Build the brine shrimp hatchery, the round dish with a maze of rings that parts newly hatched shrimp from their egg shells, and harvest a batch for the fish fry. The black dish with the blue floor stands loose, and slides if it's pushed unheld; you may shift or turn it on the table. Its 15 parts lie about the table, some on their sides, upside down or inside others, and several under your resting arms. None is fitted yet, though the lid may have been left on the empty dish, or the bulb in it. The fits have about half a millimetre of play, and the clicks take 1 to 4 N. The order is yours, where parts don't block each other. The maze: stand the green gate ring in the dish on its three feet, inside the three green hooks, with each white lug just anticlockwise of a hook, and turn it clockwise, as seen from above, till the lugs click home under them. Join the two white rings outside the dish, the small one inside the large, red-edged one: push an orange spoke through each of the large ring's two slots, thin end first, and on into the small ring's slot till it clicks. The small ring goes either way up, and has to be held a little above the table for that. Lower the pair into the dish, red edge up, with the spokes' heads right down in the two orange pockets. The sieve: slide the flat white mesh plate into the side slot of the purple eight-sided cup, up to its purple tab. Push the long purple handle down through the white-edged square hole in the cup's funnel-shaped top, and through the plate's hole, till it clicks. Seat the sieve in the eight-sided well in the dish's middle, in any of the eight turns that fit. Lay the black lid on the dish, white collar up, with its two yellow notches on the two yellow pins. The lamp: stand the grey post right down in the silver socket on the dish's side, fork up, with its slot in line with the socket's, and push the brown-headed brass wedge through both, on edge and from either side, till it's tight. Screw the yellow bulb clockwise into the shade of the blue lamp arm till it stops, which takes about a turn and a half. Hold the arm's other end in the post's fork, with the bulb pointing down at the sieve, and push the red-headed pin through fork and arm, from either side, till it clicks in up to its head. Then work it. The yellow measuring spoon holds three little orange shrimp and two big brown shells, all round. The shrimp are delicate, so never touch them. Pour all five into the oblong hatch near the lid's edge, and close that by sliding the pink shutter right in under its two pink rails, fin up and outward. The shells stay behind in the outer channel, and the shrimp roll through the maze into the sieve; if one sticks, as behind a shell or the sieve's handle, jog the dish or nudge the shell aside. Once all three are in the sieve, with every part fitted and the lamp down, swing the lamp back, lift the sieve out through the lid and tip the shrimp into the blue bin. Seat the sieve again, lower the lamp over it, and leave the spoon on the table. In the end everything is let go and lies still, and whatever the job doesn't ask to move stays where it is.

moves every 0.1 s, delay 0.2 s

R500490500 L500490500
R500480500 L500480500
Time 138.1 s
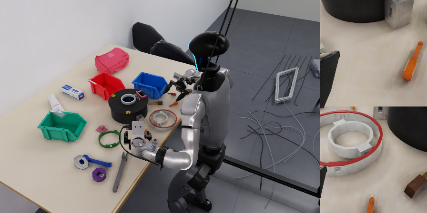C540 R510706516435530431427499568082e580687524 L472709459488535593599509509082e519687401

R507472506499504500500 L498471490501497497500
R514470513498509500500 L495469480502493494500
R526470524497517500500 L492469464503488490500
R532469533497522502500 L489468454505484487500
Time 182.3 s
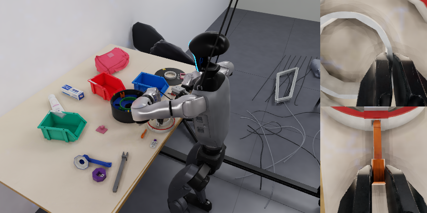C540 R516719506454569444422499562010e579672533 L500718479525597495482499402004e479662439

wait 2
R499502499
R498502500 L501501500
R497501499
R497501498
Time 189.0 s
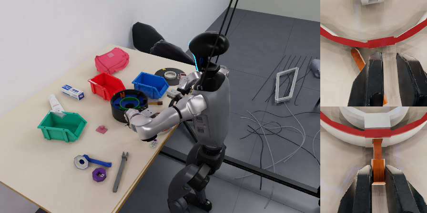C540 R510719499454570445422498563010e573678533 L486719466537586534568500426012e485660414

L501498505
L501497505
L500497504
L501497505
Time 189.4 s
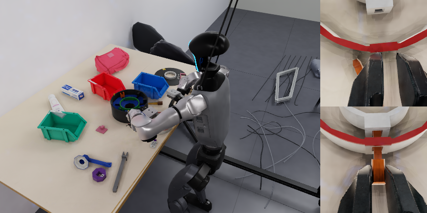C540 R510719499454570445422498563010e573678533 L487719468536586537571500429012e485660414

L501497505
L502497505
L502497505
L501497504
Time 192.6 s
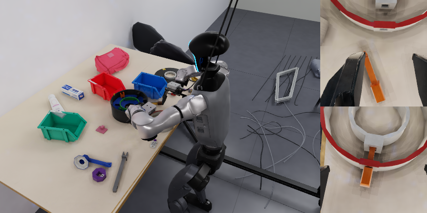C540 R509710500465568436411498545079e569672536 L485713467532586540579500438040e486656411

R478507474506480495500 L485504482499480500500
R483509481506485496500 L491504489499489500500
R488512489506490496500 L494502493499494501500
R494508498504496498500 L495501496499497501500
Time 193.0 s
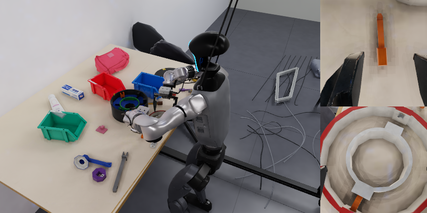C540 R501710489486571431402499519081e551676535 L479713461521586547592499461041e490653407

R495502500503498500500 L496501495
R496499502 L496502495
R496498502 L497502495
R496498502 L497501496
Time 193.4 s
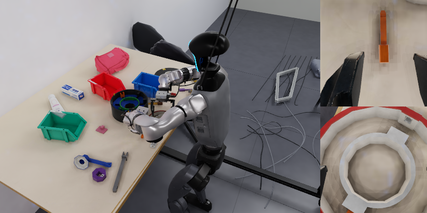C540 R500713487493574433401503513081e545677533 L478713461519585548593500463041e490653406

R495497502 L497501497
R496497501 L498501498
R497498501
hold
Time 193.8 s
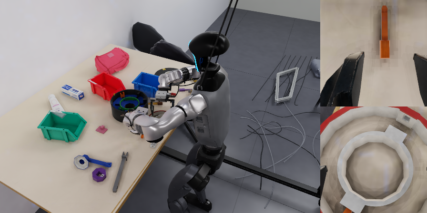C540 R500713487493575434401502513081e545676533 L478713460518586548593500464041e491653406

hold
hold
hold
hold
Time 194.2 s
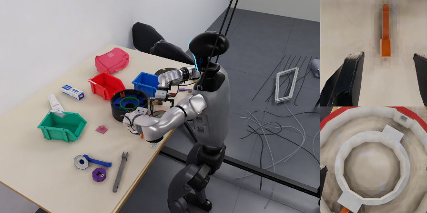C540 R499712487493575434401502513081e545676533 L478713460518586548593500465041e491653406

hold
R502506499498502500500 L500507502500498500491
R504511499497504500500 L500512503500497500491
R504512499497505500500 L500513503500497500495
R502510499499503500500 L500511502
R501509498 L501511502500499501500
R501510496 L501510502
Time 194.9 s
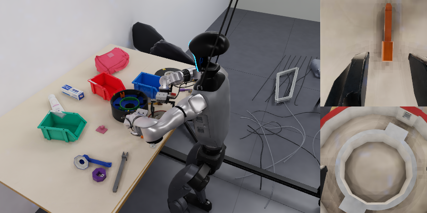C540 R500715487490573432401502517081e547678532 L478716461517586548594500467032e490655406

R502509497 L501507501
R502509497 L501506501
R503509497 L501507502
R503511496 L501508503
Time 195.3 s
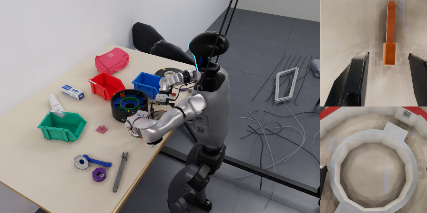C540 R499717486489573432401501517081e547679531 L478719461516586548595500468032e489657407

R503509497 L501506502
R503507498500500499460 L501504501500500500467
R503504499500500499460 L501502500500500500467
R503503499500500499460 L501501501500500500482
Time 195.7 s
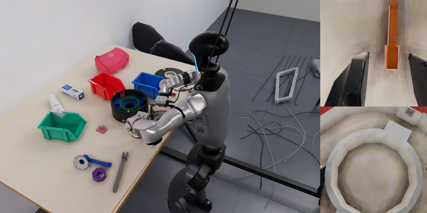C540 R499719485489573432401501517076e546680531 L478721462516586548595500469025e489658408

R503503499500500499460 L502501501500501500491
R503503499500500499460 L502501500500500500491
R503503499 L502501500500500500491
R503503499
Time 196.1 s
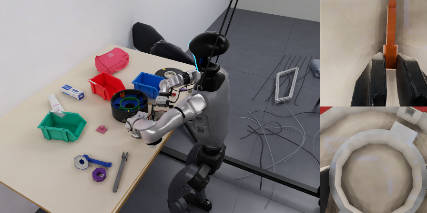C540 R499719485489573432401501517070e546680531 L478721462515586549595501469009e489658408

R503503499
R503503500
R502502500
R502502500
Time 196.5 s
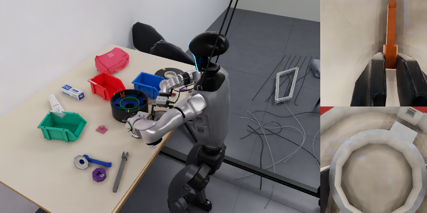C540 R499719485488573432401500517071e547681531 L478721462515586549595501469009e489658408

R502502500
R502502500
R502502500
R502502500
R502502500
R502502500
R502502500
R502502500
R502498500499499500490 L500490500
R502494500497498501490 L501478500500501499491
R502494500497498501490 L499477502501507499491
R500495500 L496480507503514500491
R498495500 L495492504502523502491
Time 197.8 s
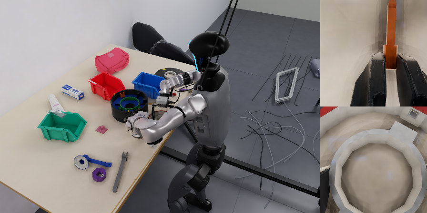C540 R500719484489572432401500516071e547681531 L479720460516587546595499469009e489656407

R498495500 L494499500501529503491
R498495500 L497507500501525503491
R498495500 L499512501501519503491
R498496500 L501507507502510503491
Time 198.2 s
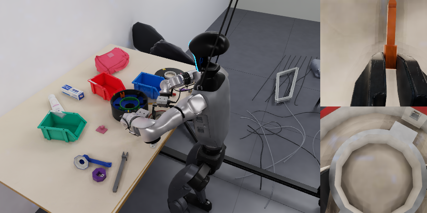C540 R500719485490572431401501515071e547681531 L479717461530586541584497445009e488658409

R498497500 L502500511503505503491
R498498500 L500496510503501503491
L499495508502501502491
L497495506502501502491
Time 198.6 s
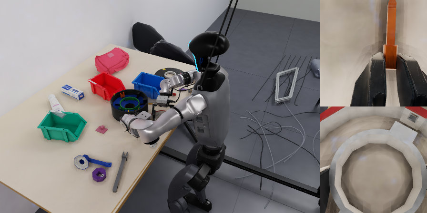C540 R500719485489571430401500515071e547680531 L481721462534586537577497436009e487661411

L496495505502501502491
L496495505503501502491
L496495506503501502491
L496495505502501502491
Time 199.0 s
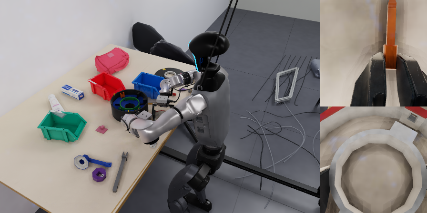C540 R500718485489571430401500516071e547680531 L481721462534586537577497436009e487661411

L497497503
L499498502
L499500501
L500500500
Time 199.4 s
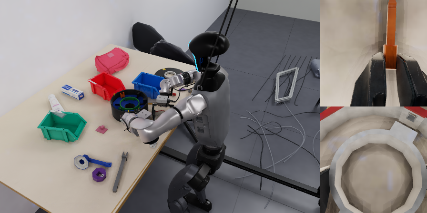C540 R500718485489571430401500516071e547680531 L480720463533586539576500435009e486661411

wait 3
R501500500 L501499501
R501499500 L502499503
L503499504
L504500504
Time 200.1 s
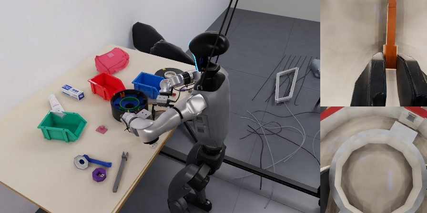C540 R500718485489571430401500516071e547680531 L481720464533586539576500435009e486661412

L505500505
L505500506
L505500506
L505500506
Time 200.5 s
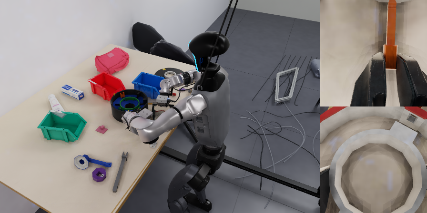C540 R500718484489571430401500515071e547680531 L481719464533586538576500435009e486661412

L506500507
L506500508
L507500508
L505500506
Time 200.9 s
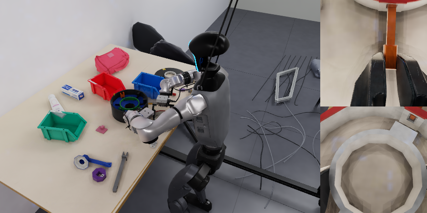C540 R500718485489571430401500515071e547680531 L483720466533587538576500435009e486661413

L503499504
L502499502
L502499502
L502500502
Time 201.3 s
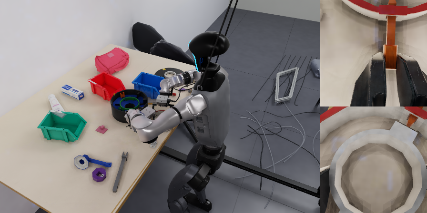C540 R500718485489571430401500515071e547680531 L484720468532587538576500435009e485662413

L502500501
L502499501
hold
hold
hold
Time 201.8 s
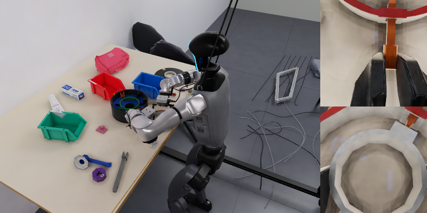C540 R500718485489571430401500515071e547680531 L485719468533586538576500435009e485662413

hold
L501499501
L503498503
L503499504
L503499504
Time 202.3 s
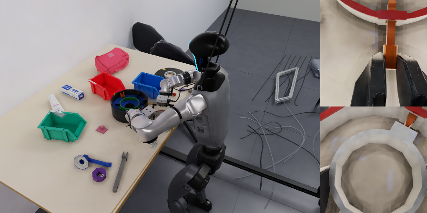C540 R500718485489571430401500515071e547680531 L485719468533586538576500435009e485662413

L503500504
L504500505
L504500505
L505500506
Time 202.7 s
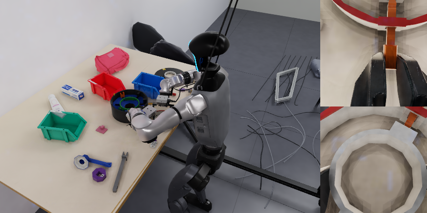C540 R500718485489571430401500515071e547680531 L486719469533587538576500435009e485662414

L505500506
L506500507
L505500506
L504500505
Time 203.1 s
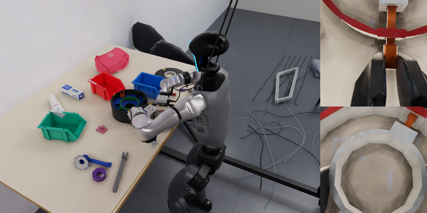C540 R500718485489571430401500516071e547680531 L487719471532587538576500435009e484662415

L503499503
L502499502
L502499502
hold
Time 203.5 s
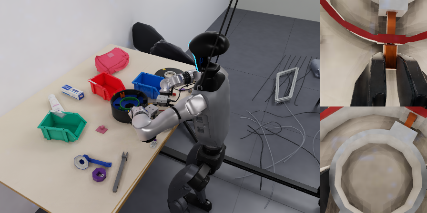C540 R500718485489571431401500516071e548680531 L488719472532587538576500435009e484663416

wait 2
R501500500 L500500500
R501499501 L498500498500500500491
L498500498500500500514
L498500497500500500514
L497500496499499500511
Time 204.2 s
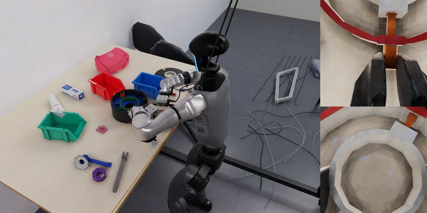C540 R500718485489571430401500515071e548680531 L488719472533587538576500435009e484663416

R501501502 L496501495
L493498490
L490495486499500500500
R500491500 L483492484503499503500
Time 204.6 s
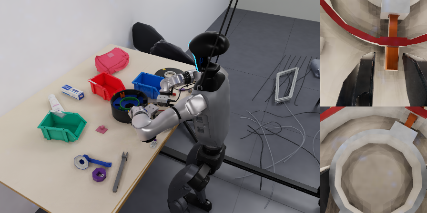C540 R500718485489571430401500515071e548680531 L488718472533586539576501435022e484662415

R499481499 L478491485508498505500
R503476510499506500490 L476488495516496509500
R507476522498512501490 L478485506522495511500
R509476527497517501490 L482481513526495512500
